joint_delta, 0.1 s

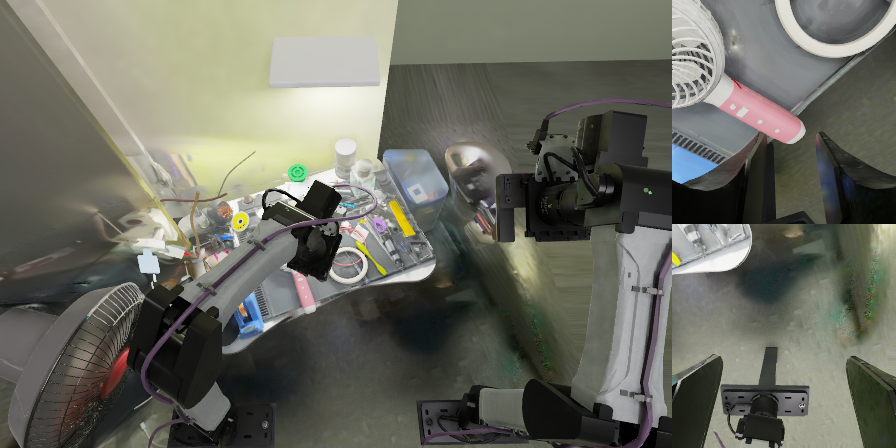R joints -11 85 110 -88 -6 -10, 273 -296 305, 47 1 -88, 1 -100 -1, 87. L joints -31 102 78 -53 2 -8, 290 63 89, 18 -16 -97, -41 -91 7, 34. Camera -11 14 860, 48 0 -88, -2 -100 -1

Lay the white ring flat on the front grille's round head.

R500500500500500500499 L487518523507563642499
